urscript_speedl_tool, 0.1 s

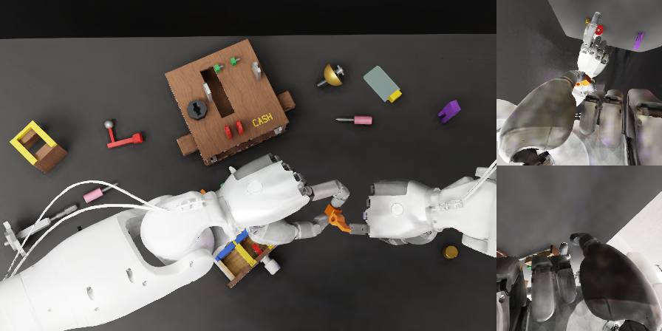R 207 936 106, -6 100 -1, 93 5 -38, 13, tips -46 -81 192, -42 -99 190, -23 -75 100, -5 -78 94, 15 -85 83. L 119 781 117, 78 62 -5, 42 -46 79, 13, tips -38 86 192, -38 106 191, -17 77 102, 2 78 96, 21 80 84. Camera 1026, 0 97 23, 100 0 0

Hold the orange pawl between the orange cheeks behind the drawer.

speedl(in_tool([0.000, 0.000, 0.000, 0.00, 0.00, 0.00]), a=5) # right
rq_move(215) # right
set_thumb([0.000, 0.000, 0.000]) # right
set_index([0.000, 0.000, 0.000]) # right
set_middle([0.000, 0.000, 0.000]) # right
set_ring([0.000, 0.000, 0.000]) # right
set_little([0.000, 0.000, 0.000]) # right
speedl(in_tool([0.300, 0.121, -0.207, -1.15, -0.12, -1.16]), a=5) # left
rq_move(255) # left
set_thumb([0.000, 0.000, 0.000]) # left
set_index([0.000, 0.000, 0.000]) # left
set_middle([0.000, 0.000, 0.000]) # left
set_ring([0.000, 0.000, 0.000]) # left
set_little([0.000, 0.000, 0.000]) # left
